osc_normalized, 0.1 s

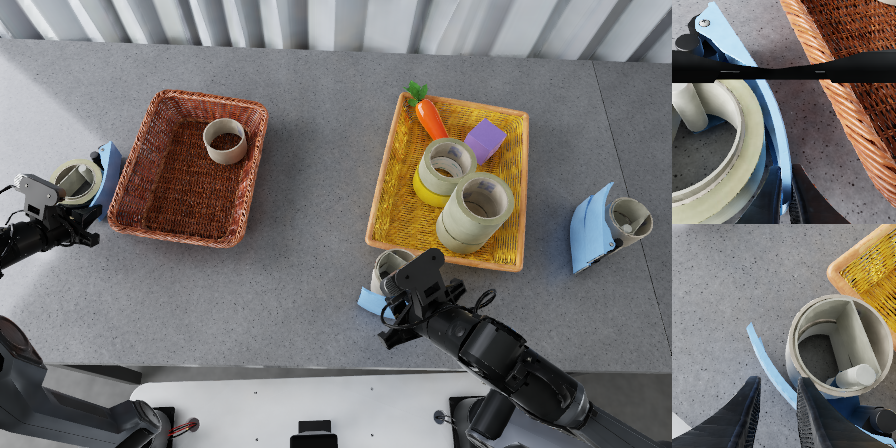R 178 -134 159, 49 32 -81, 55 -84 0, 20. L 396 414 46, 69 -37 -62, -46 -89 3, 5. Camera -2 -1 868, 40 -5 -92, -4 -100 4

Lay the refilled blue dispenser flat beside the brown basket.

[0.000, 0.000, 0.000, 0.000, 0.000, 0.000, 0.62, 0.000, 0.000, 0.000, 0.000, 0.000, 0.000, 1.00]
